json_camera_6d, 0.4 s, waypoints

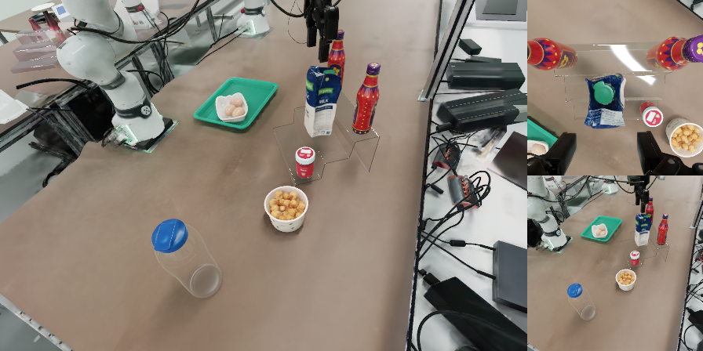R 132 -304 653, 8 65 75, 21 73 -65, 64. Camera 648, -11 -65 -75
{"arm": {"position": [0.132, -0.304, 0.653], "rotation": [0.973, -0.217, 0.078, 0.214, 0.726, -0.653], "gripper": 0.064}}

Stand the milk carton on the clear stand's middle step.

{"arm": {"position": [0.130, -0.305, 0.652], "rotation": [0.973, -0.217, 0.077, 0.214, 0.725, -0.655], "gripper": 0.064}}
